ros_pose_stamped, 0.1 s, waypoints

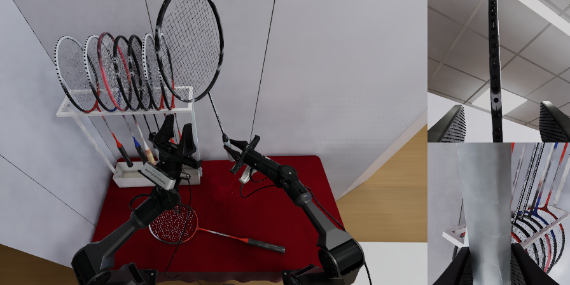R 388 -45 465, 62 78 -3, -76 60 -24, 23. L 244 91 735, 40 -24 88, -60 -80 5, 49. Camera -120 1 1124, 62 1 -78, 0 -100 -2
right_pose: {position: {x: 0.3878, y: -0.0452, z: 0.4648}, orientation: {x: -0.386, y: 0.603, z: 0.224, w: 0.661}}
right_gripper: {position: 0.0233}
left_pose: {position: {x: 0.2441, y: 0.0910, z: 0.7351}, orientation: {x: 0.237, y: -0.051, z: 0.918, w: 0.312}}
left_gripper: {position: 0.0495}

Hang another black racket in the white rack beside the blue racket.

right_pose: {position: {x: 0.3873, y: -0.0449, z: 0.4660}, orientation: {x: -0.389, y: 0.602, z: 0.224, w: 0.660}}
right_gripper: {position: 0.0000}
left_pose: {position: {x: 0.2494, y: 0.0900, z: 0.7459}, orientation: {x: 0.242, y: -0.048, z: 0.919, w: 0.308}}
left_gripper: {position: 0.0496}
